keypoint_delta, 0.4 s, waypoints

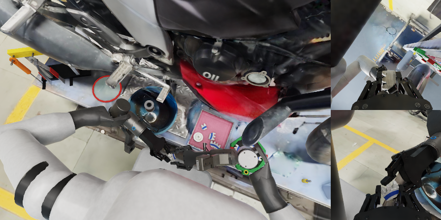R 30 776 60, -94 34 2, -8 -27 96, 33. L 14 786 64, 73 26 -64, 40 60 70, 26. Camera 904, 0 95 30, 100 0 0

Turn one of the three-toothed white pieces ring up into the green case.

R500500500498491532503509469 L500500500505507508495493491
